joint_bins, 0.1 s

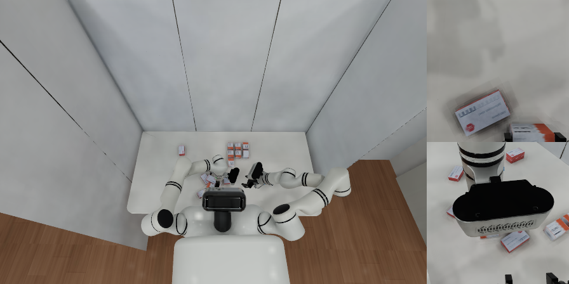R joints 40 50 -156 -118 -111 -23 182, 290 -149 159, 26 48 -84, 88 -47 0, 48. L joints -84 -113 155 50 95 65 -136, 311 9 41, 0 2 -100, -93 37 0, 59. Camera -159 16 1396, 50 2 -87, -1 -100 -2

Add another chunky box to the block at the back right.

128 128 128 128 128 128 128 214 127 127 127 125 126 129 131 153
